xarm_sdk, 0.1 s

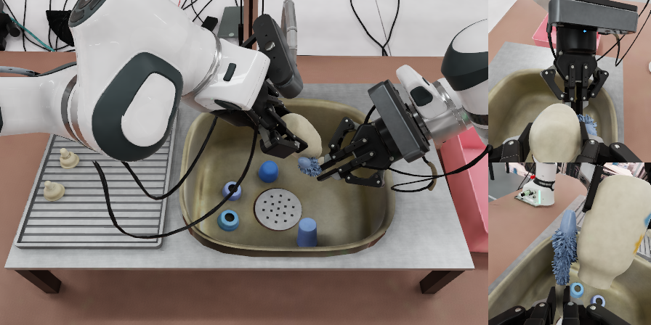R 381 -123 283, -17 80 -58, 89 38 26, 12. L 395 -65 375, 14 -64 -75, -98 -22 0, 55. Camera -1 7 873, 56 1 -83, 2 -100 0
right.set_servo_cartesian([380.6, -123.3, 283.2, 156.0, -50.4, 132.0])
right.set_gripper_position(119)
left.set_servo_cartesian([394.6, -64.9, 375.2, 179.9, -41.2, -77.3])
left.set_gripper_position(522)

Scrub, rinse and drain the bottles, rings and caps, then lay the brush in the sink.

right.set_servo_cartesian([387.3, -126.1, 285.6, 153.6, -51.3, 133.5])
right.set_gripper_position(0)
left.set_servo_cartesian([394.6, -64.9, 375.2, 179.8, -41.2, -77.2])
left.set_gripper_position(147)
